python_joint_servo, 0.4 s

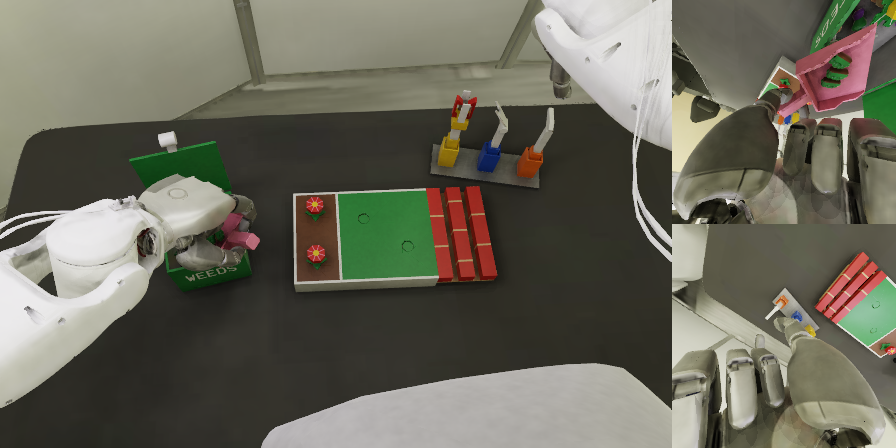R joints 105 -15 -27 38 -92 48 -8, 656 -269 228, -12 -46 -88, -97 24 1, 27, tips -49 -72 197, -46 -106 197, -28 -73 100, -8 -77 94, 10 -85 84. L joints 88 -66 -13 102 -94 5 -2, 471 189 139, 7 -28 -96, 97 -19 13, 18, tips -47 79 192, -46 105 190, -28 77 99, -7 79 94, 11 86 83. Camera 174 71 766, 45 -2 -89, -4 -100 0
right.servo_j([1.831, -0.269, -0.479, 0.656, -1.602, 0.831, -0.143])
right.gripper.move(0.027)
right.move_thumb(-0.049, -0.072, 0.197)
right.move_index(-0.046, -0.106, 0.197)
right.move_middle(-0.028, -0.073, 0.100)
right.move_ring(-0.008, -0.077, 0.094)
right.move_little(0.010, -0.085, 0.084)
left.servo_j([1.540, -1.153, -0.221, 1.773, -1.639, 0.093, -0.028])
left.gripper.move(0.018)
left.move_thumb(-0.047, 0.079, 0.192)
left.move_index(-0.046, 0.105, 0.190)
left.move_middle(-0.028, 0.077, 0.099)
left.move_ring(-0.007, 0.079, 0.094)
left.move_little(0.011, 0.086, 0.083)

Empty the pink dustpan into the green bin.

right.gripper.move(0.030)
right.move_thumb(-0.050, -0.072, 0.197)
left.servo_j([1.516, -1.145, -0.178, 1.672, -1.415, 0.107, 0.052])
left.gripper.move(0.000)
left.move_thumb(-0.048, 0.078, 0.193)
left.move_index(-0.046, 0.106, 0.190)
